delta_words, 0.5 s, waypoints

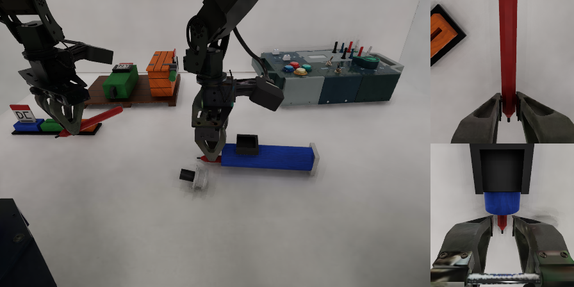R -7 293 373, 0 100 0, -9 0 -100, 24. L -271 252 395, 0 100 -1, 79 0 -61, 13. Camera 324, -1 60 80, 100 1 0

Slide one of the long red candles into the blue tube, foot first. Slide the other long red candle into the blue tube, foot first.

R right 5 up 43 tipaway 0 open 1 L right 50 near 3 cw 20 close 13
